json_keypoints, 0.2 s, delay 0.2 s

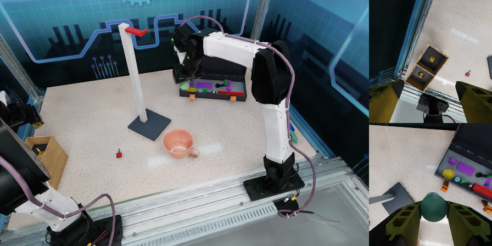R 449 -111 170, 46 7 -89, 12 -99 -1, 43. L 260 435 228, 23 10 -97, 37 -93 0, 93. Camera -225 73 694, 64 -17 -75, -26 -96 0
{"right": {"points": [394.5, -119.0, 276.4, 445.6, -79.6, 170.4, 453.2, -142.3, 169.6]}, "left": {"points": [232.7, 423.1, 344.1, 281.6, 382.4, 227.7, 239.4, 487.2, 228.2]}}

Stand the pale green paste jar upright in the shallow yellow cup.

{"right": {"points": [433.7, -145.0, 263.0, 487.9, -135.0, 155.9, 487.8, -155.0, 155.8]}}
